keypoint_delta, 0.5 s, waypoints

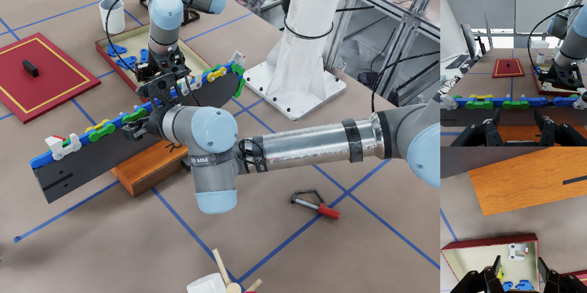R -131 833 985, -14 95 27, -89 0 -46, 76. L -136 702 693, -54 57 62, 75 0 66, 72. Camera 904, 5 75 66, 100 -7 0

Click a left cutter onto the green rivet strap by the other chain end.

R500499501496501496504500499 L502497496504500502497501496
